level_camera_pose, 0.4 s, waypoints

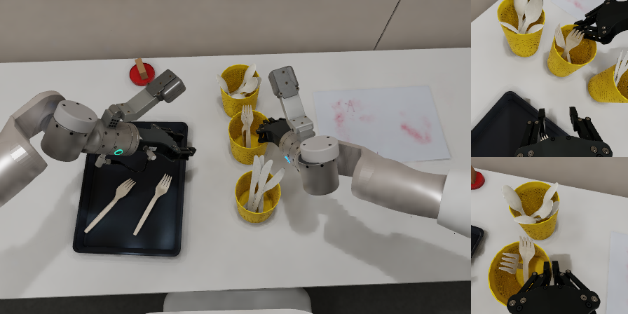R 71 749 383, -25 71 65, 94 2 34, 5. L -107 724 321, 57 78 26, 62 -20 -75, 39. Camera 852, 0 93 38, 100 0 0
R518687346475571565594502534005 L473681330557578526562480425039

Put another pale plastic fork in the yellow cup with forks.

R518687346475571565594502534000 L462692319521596519584492447040
